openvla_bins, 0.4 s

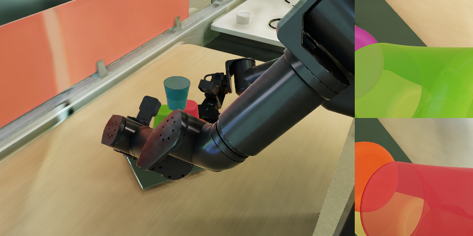R 67 74 1144, -37 90 -24, -89 -26 38, 75. L -71 101 1104, 30 26 92, 89 29 -37, 74. Camera 762, 0 -81 -58

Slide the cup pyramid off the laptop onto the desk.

128 124 126 128 128 128 139 128 124 126 127 129 129 141
